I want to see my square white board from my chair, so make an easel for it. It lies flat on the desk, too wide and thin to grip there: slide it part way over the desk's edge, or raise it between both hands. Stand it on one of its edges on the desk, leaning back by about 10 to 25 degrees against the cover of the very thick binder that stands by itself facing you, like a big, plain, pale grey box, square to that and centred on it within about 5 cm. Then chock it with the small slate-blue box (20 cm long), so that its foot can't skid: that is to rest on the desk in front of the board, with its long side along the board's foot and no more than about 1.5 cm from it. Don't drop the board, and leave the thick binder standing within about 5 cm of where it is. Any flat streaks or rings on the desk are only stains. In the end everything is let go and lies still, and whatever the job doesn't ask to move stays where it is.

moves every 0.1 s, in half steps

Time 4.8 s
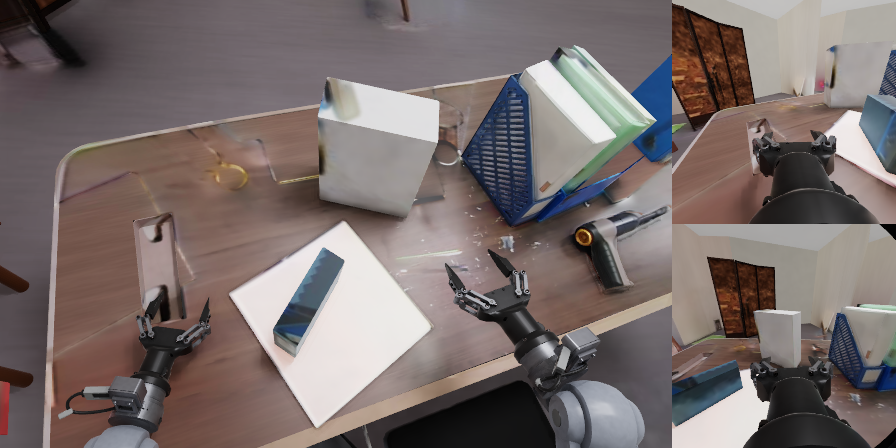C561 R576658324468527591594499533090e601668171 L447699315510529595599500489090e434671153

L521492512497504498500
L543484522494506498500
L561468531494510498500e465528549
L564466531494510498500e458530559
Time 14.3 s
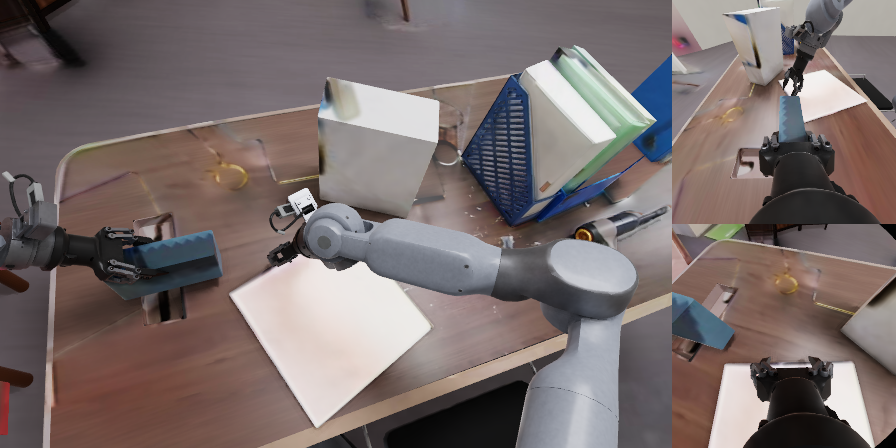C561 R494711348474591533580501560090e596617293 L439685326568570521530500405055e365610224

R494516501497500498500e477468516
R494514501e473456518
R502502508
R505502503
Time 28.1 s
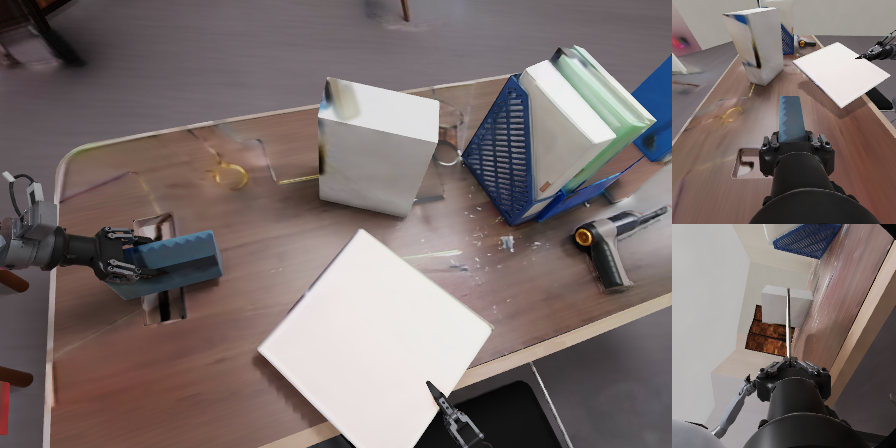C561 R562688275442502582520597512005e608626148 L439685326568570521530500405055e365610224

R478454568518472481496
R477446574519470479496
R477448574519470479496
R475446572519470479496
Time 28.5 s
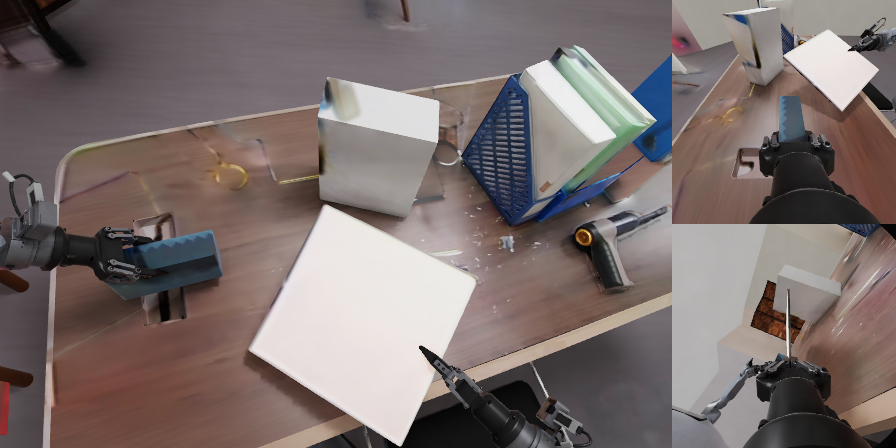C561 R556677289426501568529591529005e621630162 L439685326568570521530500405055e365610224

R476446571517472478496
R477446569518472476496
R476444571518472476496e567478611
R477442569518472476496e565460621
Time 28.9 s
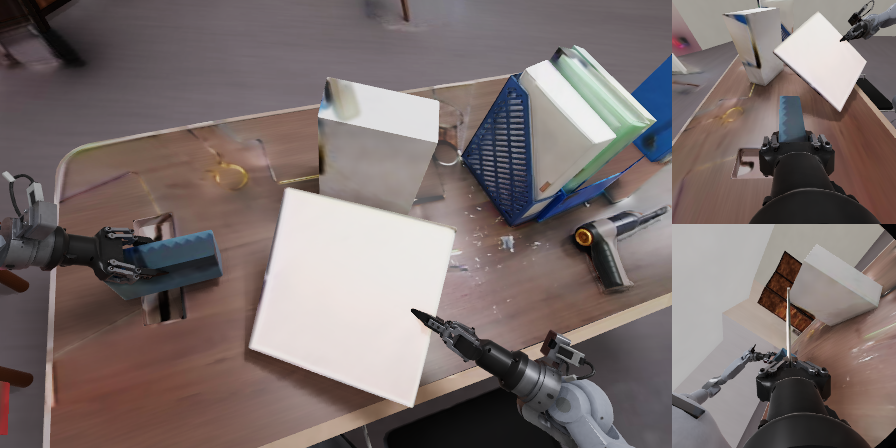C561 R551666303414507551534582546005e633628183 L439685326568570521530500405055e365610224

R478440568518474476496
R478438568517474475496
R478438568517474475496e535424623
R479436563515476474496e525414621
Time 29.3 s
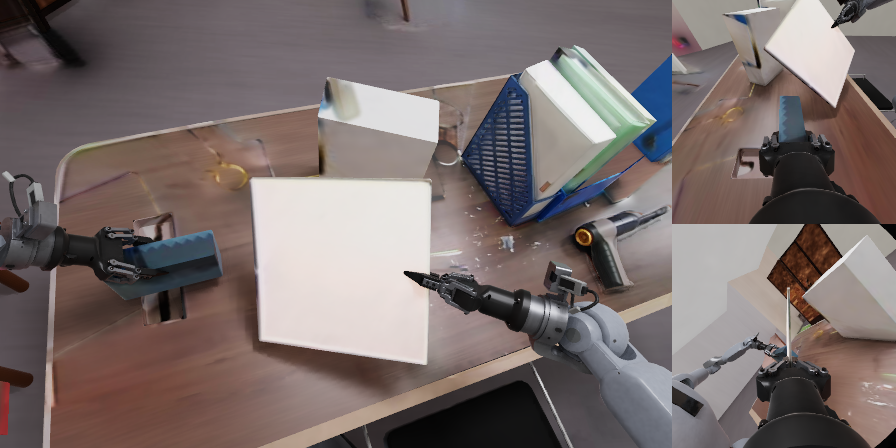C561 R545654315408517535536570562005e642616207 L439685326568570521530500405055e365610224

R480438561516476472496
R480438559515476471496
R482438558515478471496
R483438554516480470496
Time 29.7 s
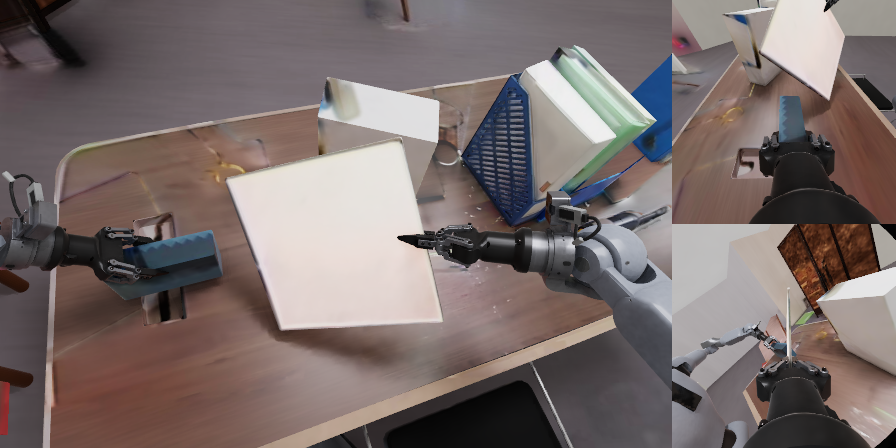C561 R541643324407530522536558573005e642602225 L439685326568570521530500405055e365610224

R484442552516480470496
R484444549514480468496
R486448546512482467496
R487452544514484466496
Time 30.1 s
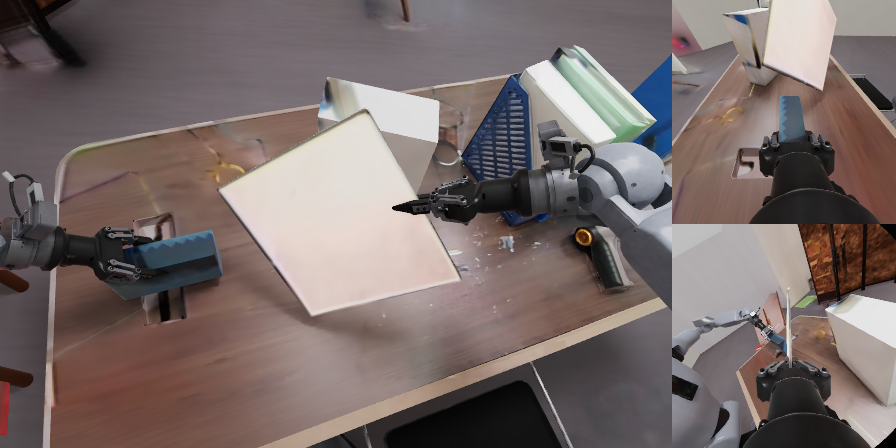C561 R537633333415552511536541584005e635584243 L439685326568570521530500405055e365610224

R488458543514486466496
R489466538512486467496e440406549
R488472535512486467496e431400545
R493484536513486463496
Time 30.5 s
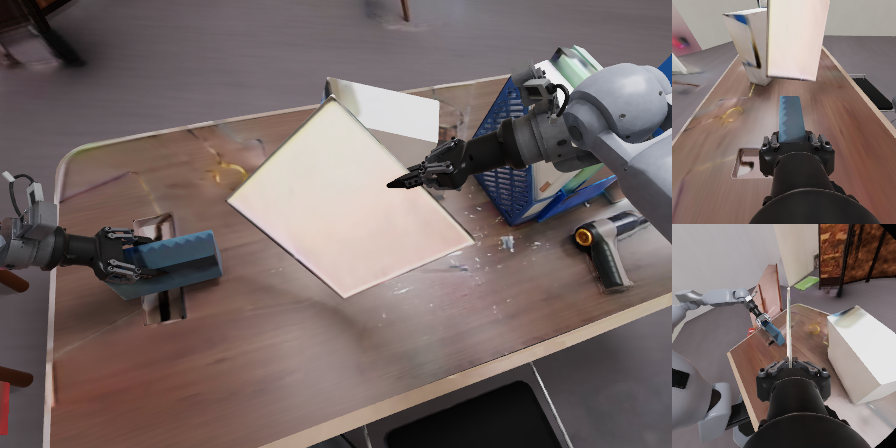C561 R533627338429570506534526591005e623567253 L439685326568570521530500405055e365610224

R493490536510486463496
R491498535510488463496
R491504535512488465496e415428529
R490512532509488465496e406430528
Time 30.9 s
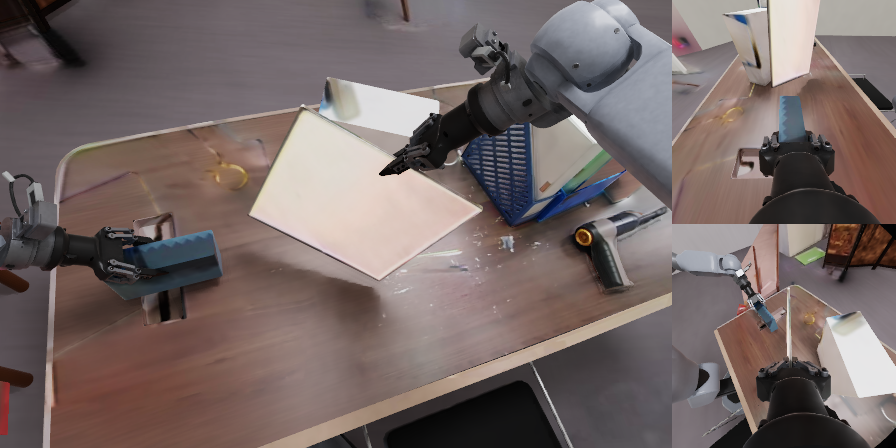C561 R531628344448586505529512595005e608554260 L439685326568570521530500405055e365610224

R494520534510488463496
R497534537509486465496
R494538534509486470496
R496528524506492480496e434472516
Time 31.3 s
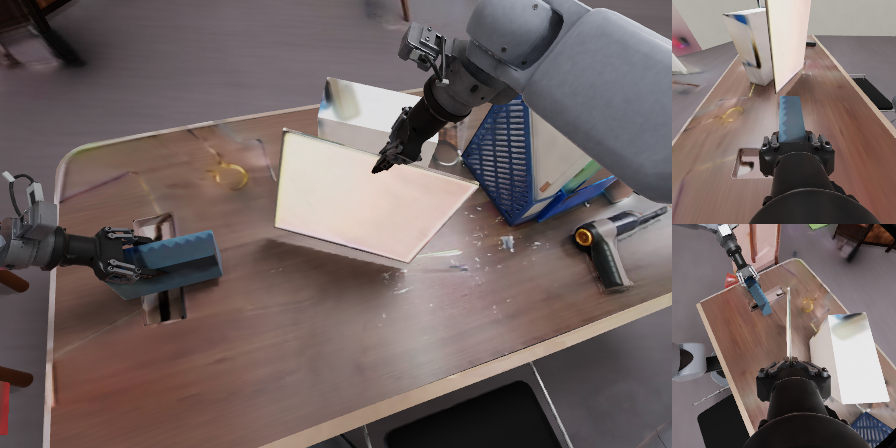C561 R529635349468595505521502598005e593547266 L439685326568570521530500405055e365610224

R499522519504498491496e449476507
R507524519504500493496
R505526518504500493496
R501522513503498495496
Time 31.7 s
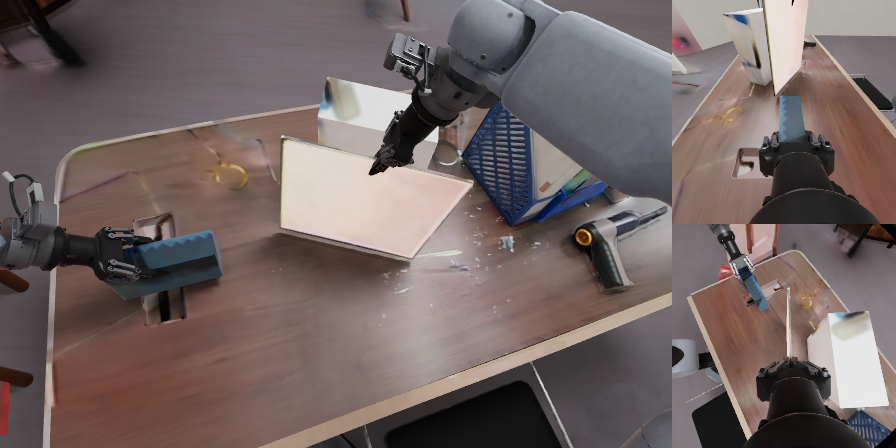C561 R530639351472596506520499598005e587545268 L439685326568570521530500405055e365610224

R500516510e471492507
R499514512502498497496e469490506
R504512512502498494496
R503512514
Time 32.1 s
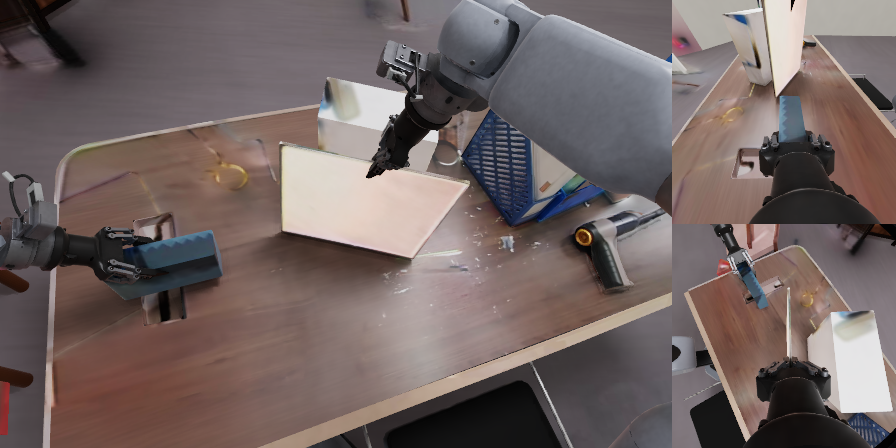C561 R529643352474596506519499598005e583544269 L439685326568570521530500405055e365610224

R503514514
R502508511504500498496
R502504508e486494500
R501504506e486494500
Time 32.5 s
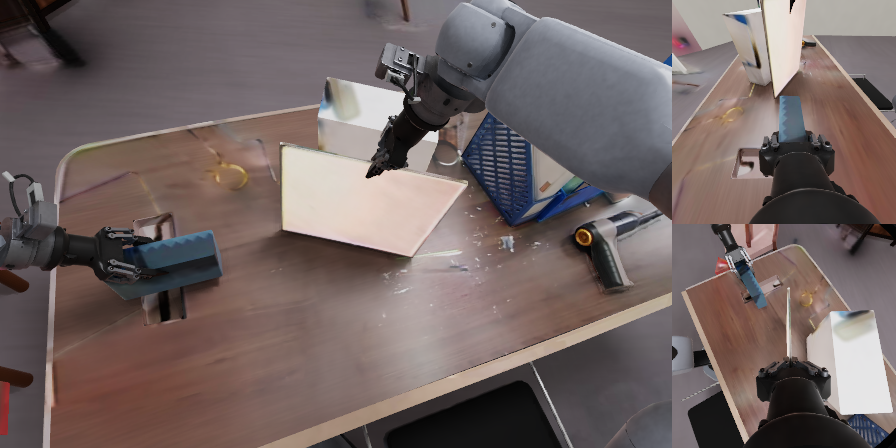C561 R529643353474596507519498598005e582544269 L439685326568570521530500405055e365610224

R503502507
R504504505
R504504505
R504504505
R503504507
R503504507
R504502505501500498514
R504502505501500498513
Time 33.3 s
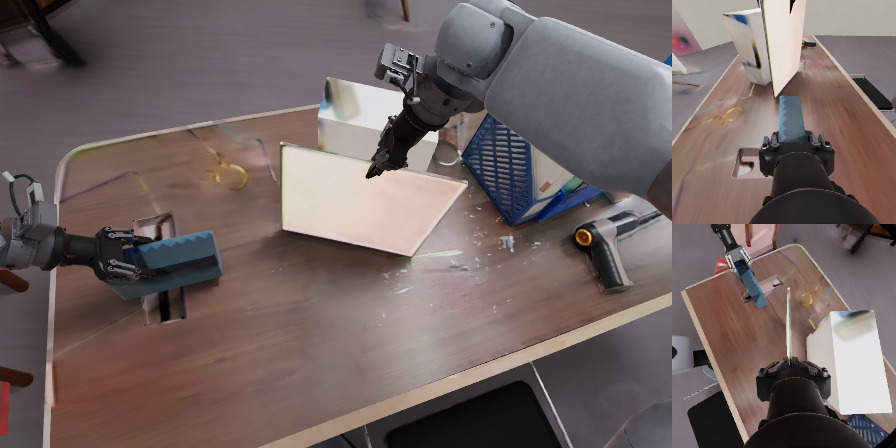C561 R529644353474596507519498598011e581543269 L439685326568570521530500405055e365610224

R502502504501500498510
R499502504
R501500506
R502500504
R502500504
R502494516502500497500
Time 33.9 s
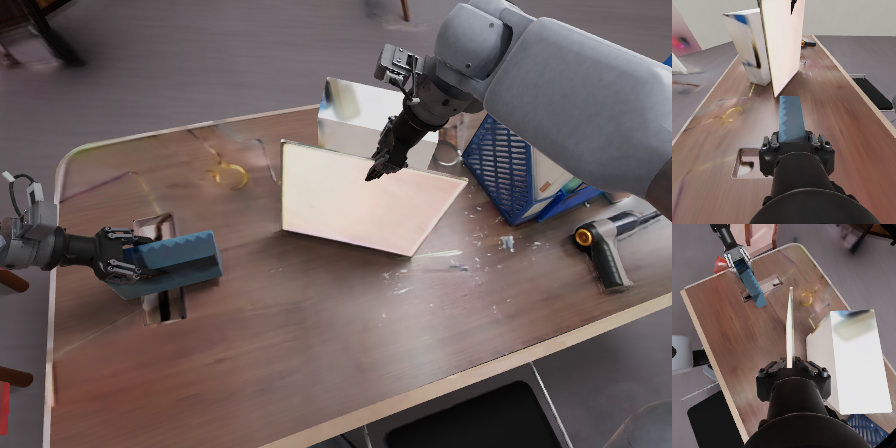C561 R530644353475597507519498598017e581544270 L439685326568570521530500405055e365610224

R503486528505500496500
R505480547509500497500
R507476558511500498500
R507478561511500498500
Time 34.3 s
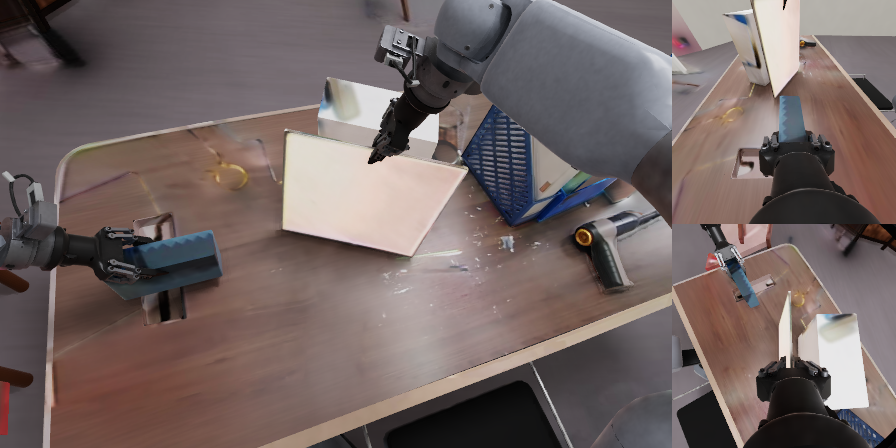C561 R531640362477596512519492598017e578544272 L439685326568570521530500405055e365610224

R509482562512500496500
R508490556511500498500
R507496553511500498500e503522521
R510502550509500497500e506524523
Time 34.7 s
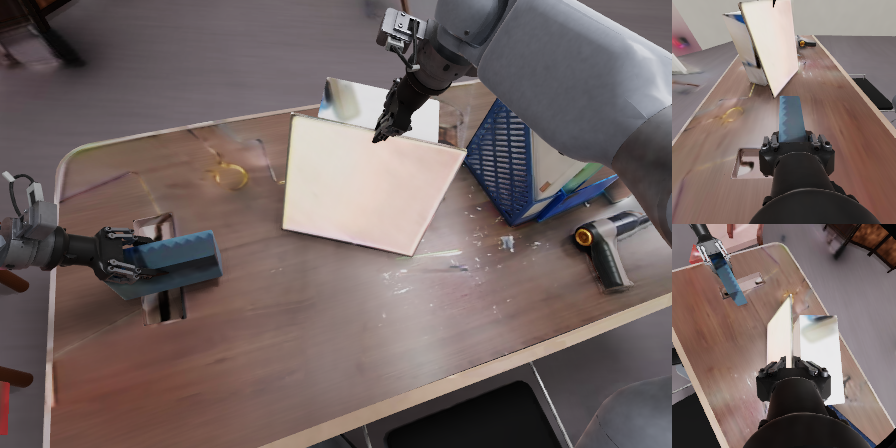C561 R533639372479596519518485597017e577547275 L439685326568570521530500405055e365610224

R505500549507500500500
R506500545509500501510
R505500539510500500510
R501460520513500499507
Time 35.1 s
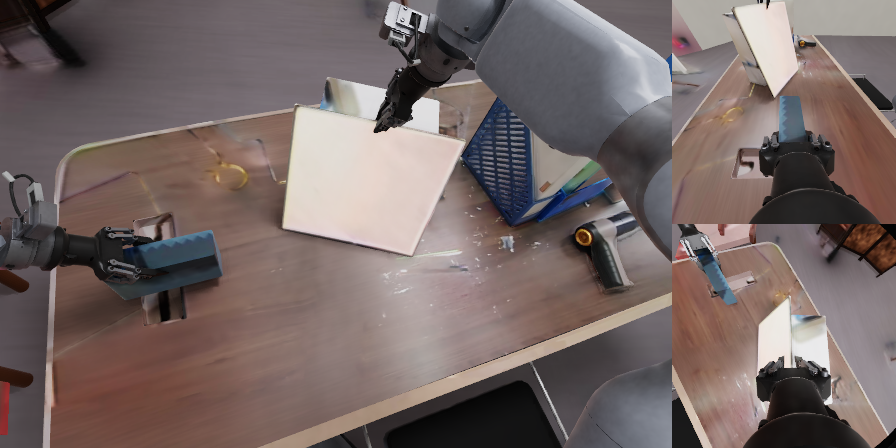C561 R534639379479595524518480596025e577550278 L439685326568570521530500405055e365610224

R498422506515500496500
R498436503511500498500
R496478502e513500495
Re514510505
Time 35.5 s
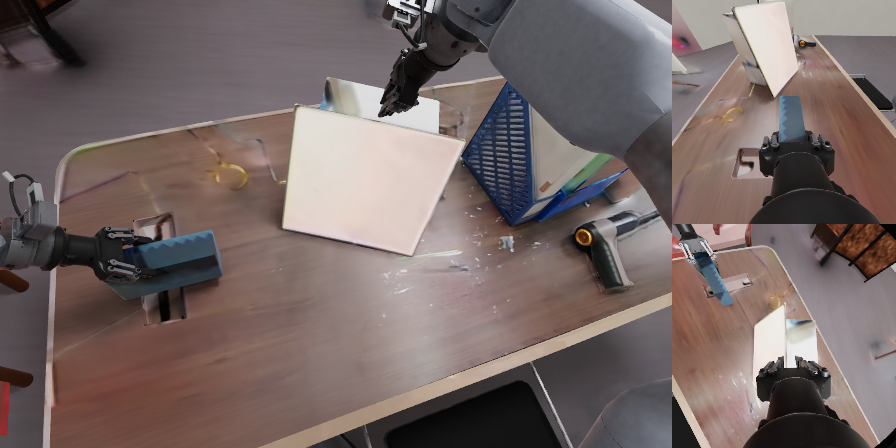C561 R534630380480593530518474595026e578547274 L439685326568570521530500405055e365610224

hold
hold
hold
hold
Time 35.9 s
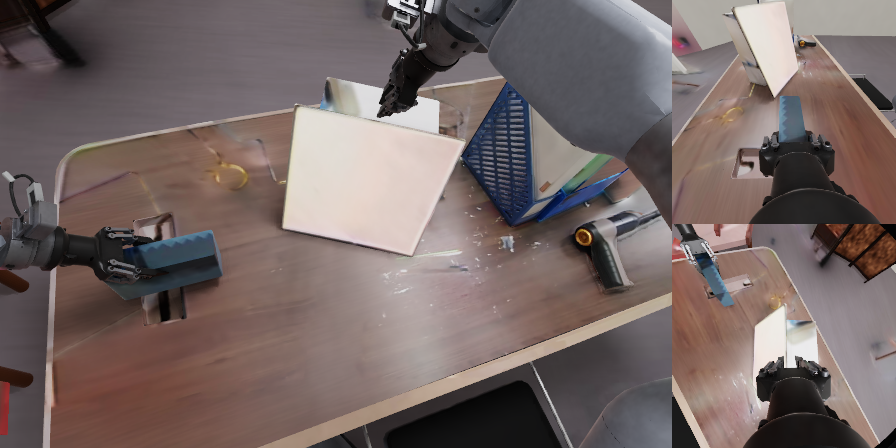C561 R534630380480593529518474595026e579547274 L439685326568570521530500405055e365610225

R512490489500500500540 L527500506502504501490
R526482476500500500540 L554502513502510501490
R535478470500500500540 L575500514500514500490
R537484467500500500534 L573498518500512500490
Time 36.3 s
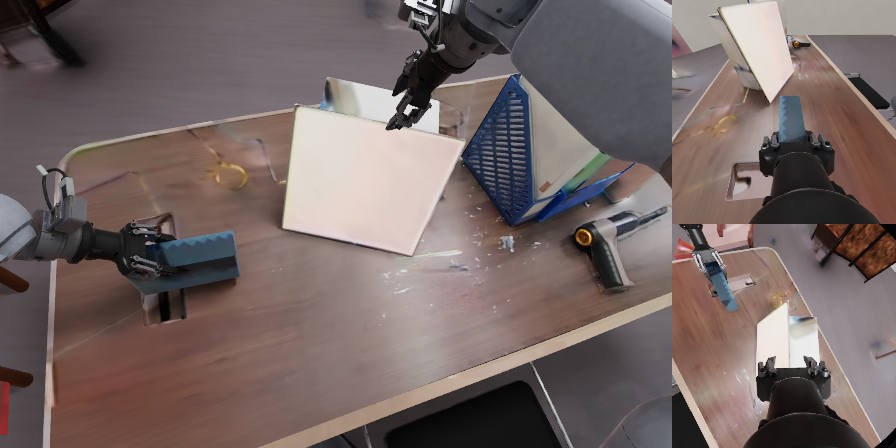C561 R539627375480593529518474595073e583545270 L450686329569570517524500403055e367611232

R535486466500500500522 L569498520502512501490
R523490477501500498511 L544498513502508501490
R523494477 L544498513500508500490
R530496470 L556500516500508500490
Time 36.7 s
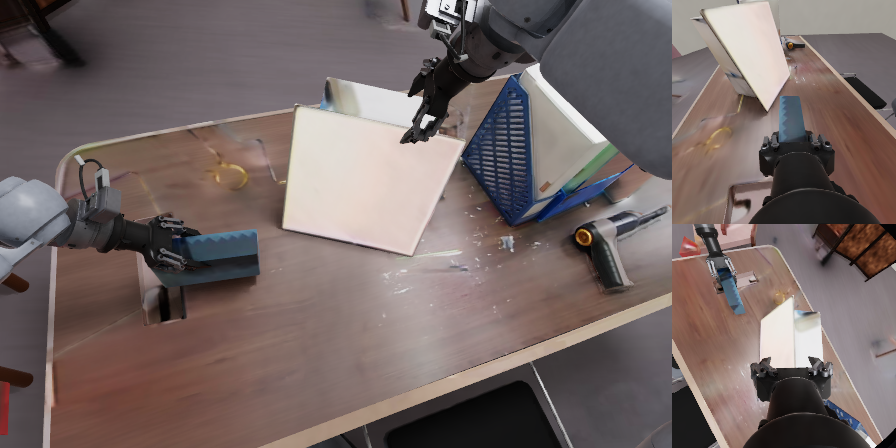C561 R544625369480594529518474595089e588543264 L461686331570571512517500402055e370613241

R540494466 L575498517500512500490e525524556
R523496477 L545498511500508500490e516520533
R524498475 L545500511500506500490
R530498470 L556504514500508500490
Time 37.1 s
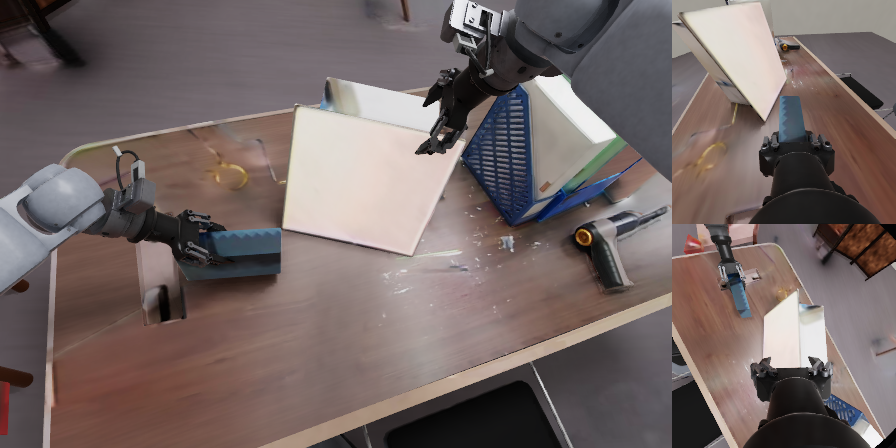C561 R550624363480594529518474595089e593541258 L472686334570571508511500401055e374616250

R538496465 L576500513500512500490
R523498477 L545498511502508501490
R524498475 L544498510502506501490
R531496468 L556500514500508500490
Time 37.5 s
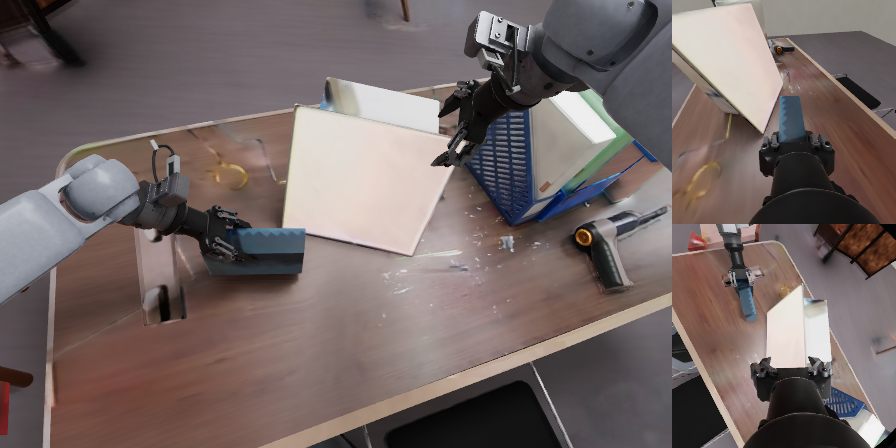C561 R556624358480594529518474595089e598541252 L484686336571571504505500400055e380618258

R539494464 L576498513500512500490
R524498475 L545498511500506500490e526518532
R508500491 L544500510500506500490e527520528
L555504511500506500490
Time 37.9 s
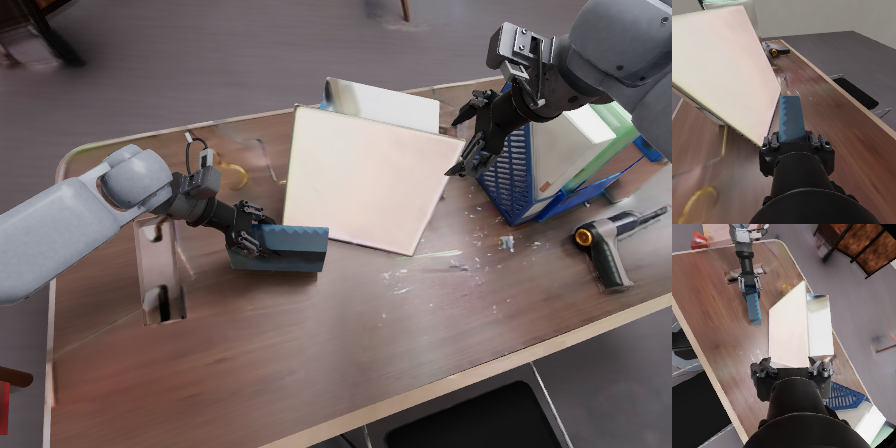C561 R559623354480594529518474595089e602541248 L495686338571571499499501400055e386620266

L576502508500510500490
Re489490498 L546500507500506500490
Re488490497 L545502509500506500490
L555504511499508502490
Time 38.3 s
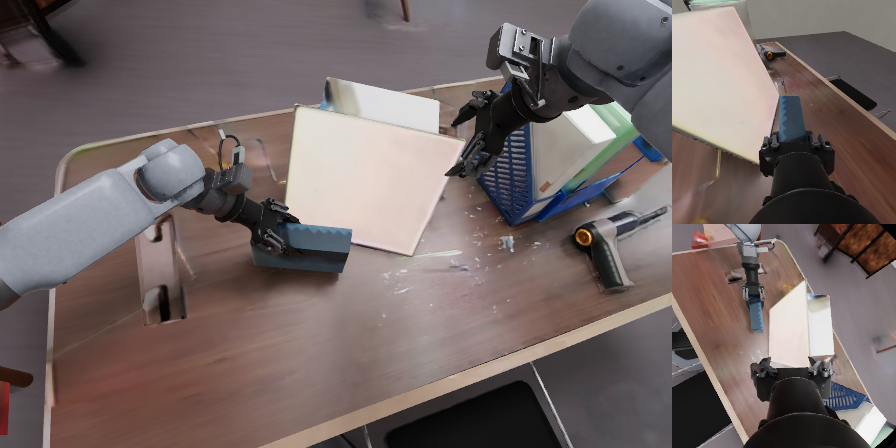C561 R560624354480594529518474595089e601540247 L507686339571571495493500400055e394622274

L575502507500510500490
L545502509
L541508511502504501490
L553514511501506503490
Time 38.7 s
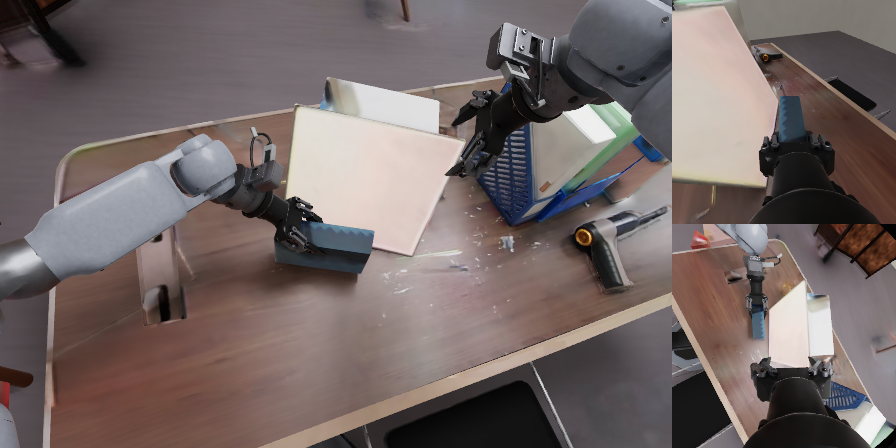C561 R560623354480594529518474595089e600540247 L517687341570571493489501401055e402623280

L563512507500508500490
L543508508e540516520
L524516514500502500490e532518514
L520520513
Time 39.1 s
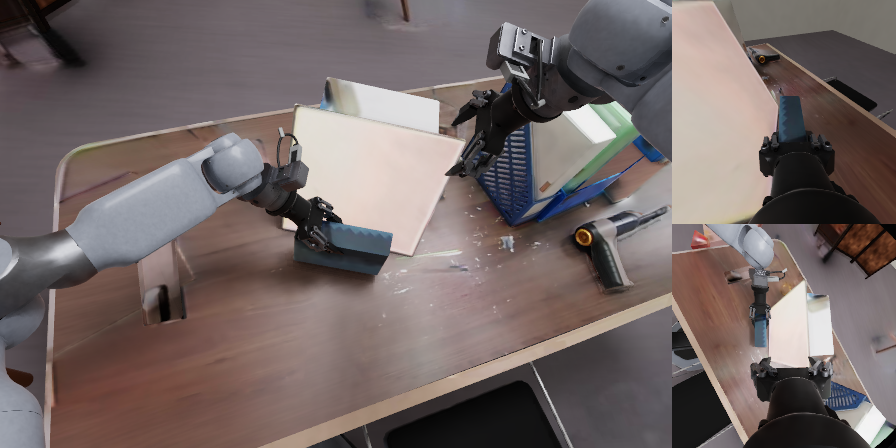C561 R560623354480594529518474595089e600540247 L527689342570571490485501401055e410625285

L517520514500502500490
L514518512
L510516510
L508514506
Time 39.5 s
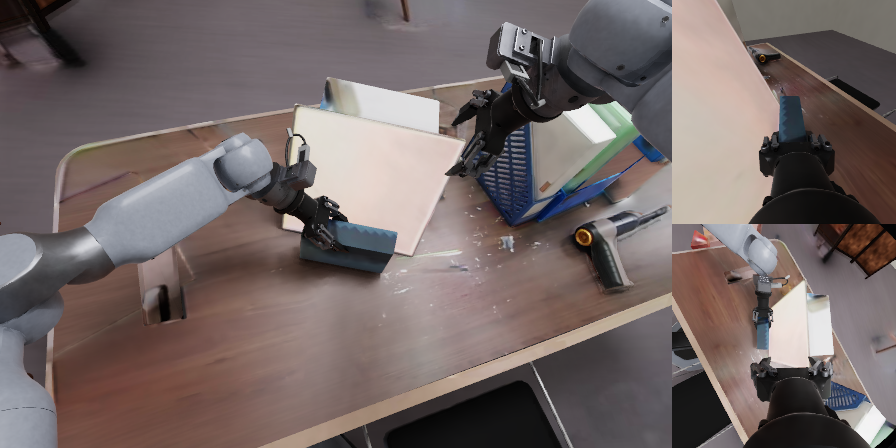C561 R560623354480594530518474595089e600539247 L530692345570571489484501401055e415626287

L506512506499502502490
L508512506
Re492494497 L509512508
Re492494497 L506508506
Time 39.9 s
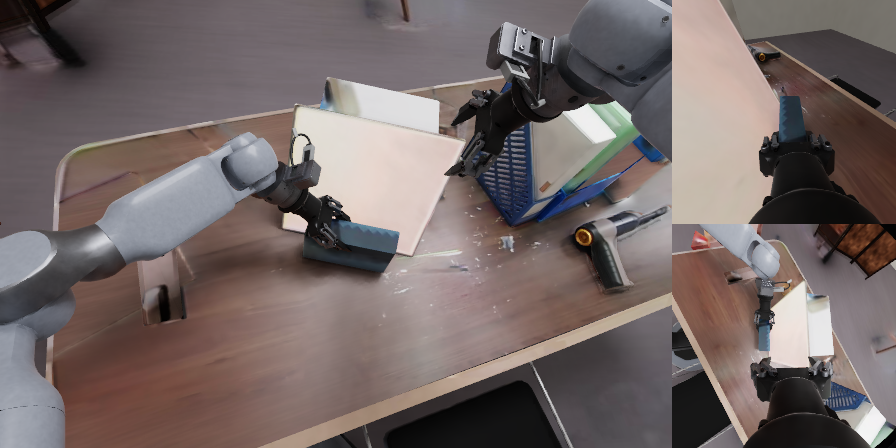C561 R559623354480593530518474595089e600539247 L532694346569571488483501401055e418627288

L502506501
L498504499
hold
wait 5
L498502499500500500520
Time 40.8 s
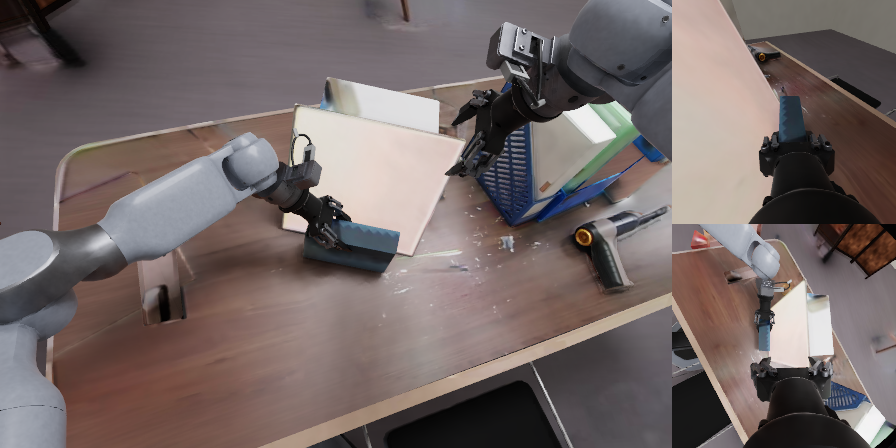C561 R560623354480594530518474595089e599539247 L532694346569571488483501401055e419627288

L500502500500500500520
L500502500500500500517
L500500500500500500505
hold
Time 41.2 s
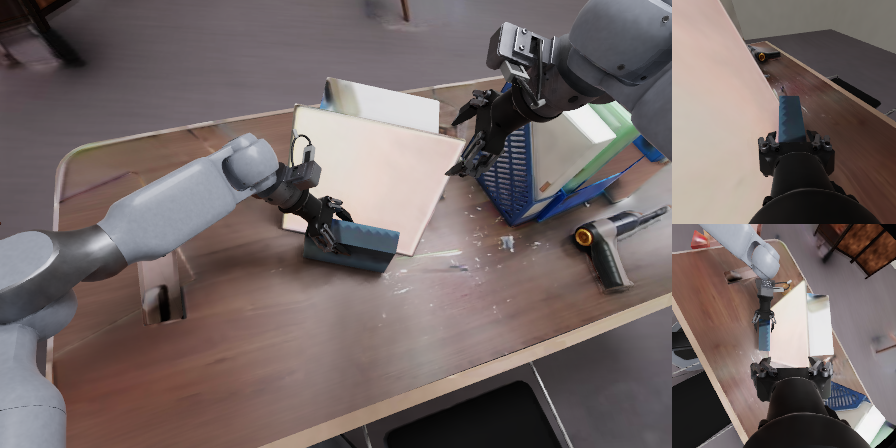C561 R560623354480594530518474595089e599539247 L532695346569571488483501401073e418627288

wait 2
L486484503
L472468505
L457442507
L448424501
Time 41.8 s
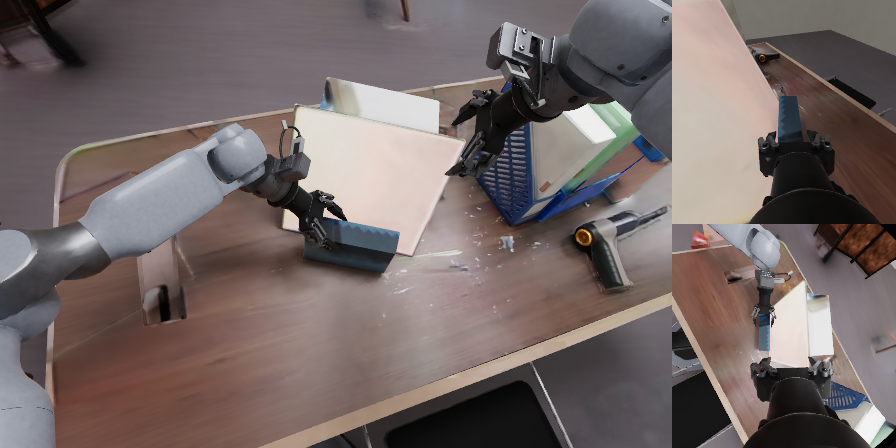C561 R560623354480594530518474595089e599539247 L526688346569571488483500401073e413624287

L448410484
L451404469
L475438476
L496476492e490500493
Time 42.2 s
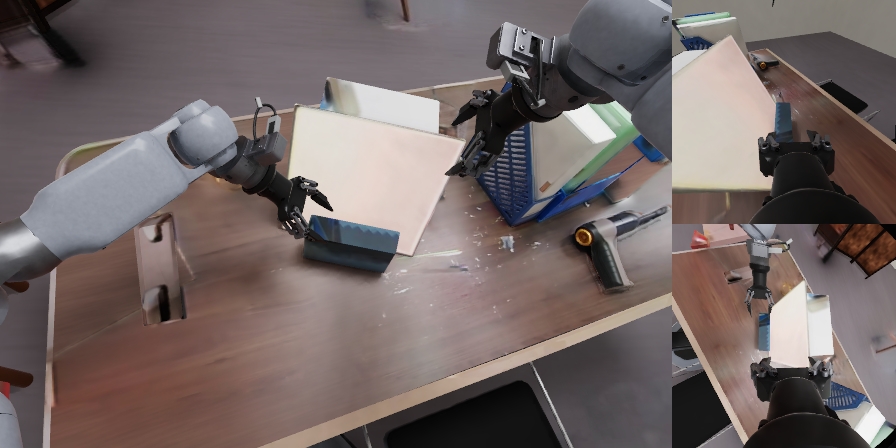C561 R560623354480594530518474595089e599539247 L517674343569571489483501401073e404618283

L503498495
L505498496
L504498498
hold
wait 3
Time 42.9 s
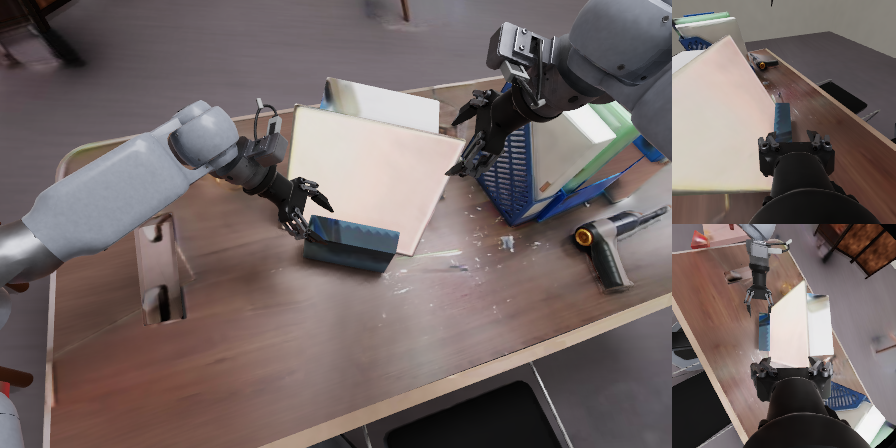C561 R560623354480594530518474595089e599539247 L518674342570571488483501401073e405619283

hold
hold
hold
hold
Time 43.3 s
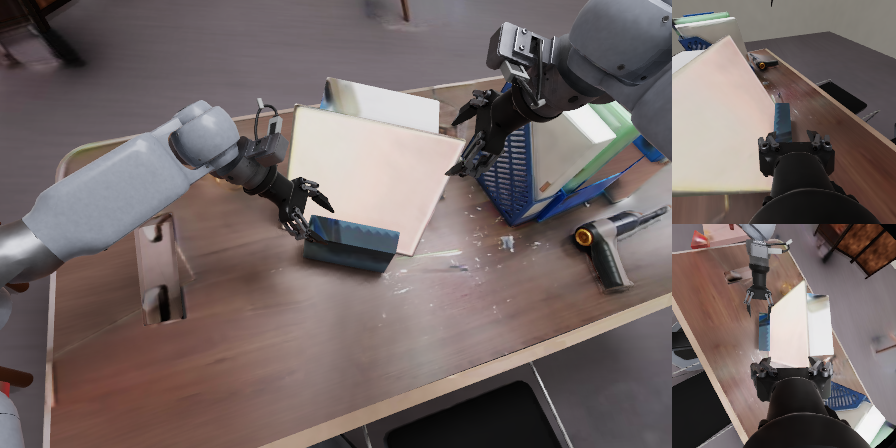C561 R560623354480594530518474595089e599539247 L518674342569571488483501401073e405619283

hold
hold
hold
hold
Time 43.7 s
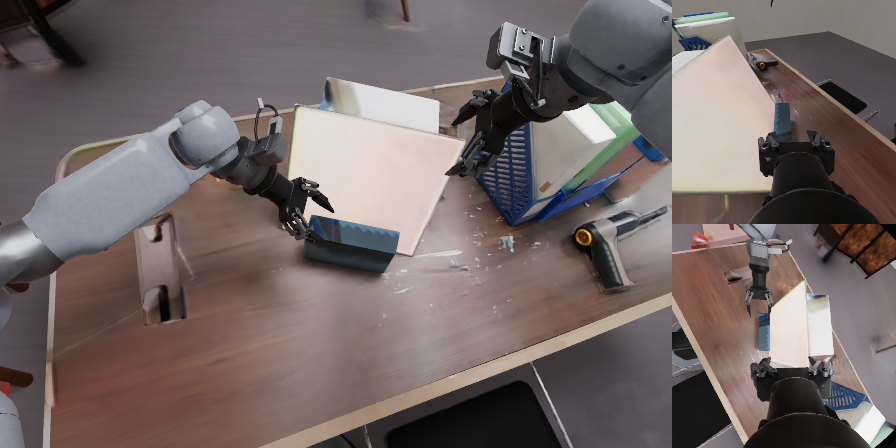C561 R560623354480594530518474595089e599539247 L518674342569571488483501401073e405619283

hold
hold
hold
hold
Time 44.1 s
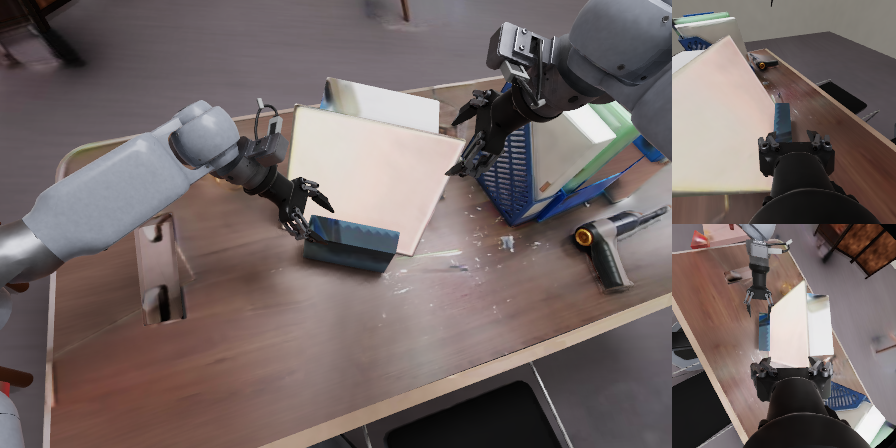C561 R560623354480594530518474595089e599539247 L518674342569571488483501401073e405619283

done
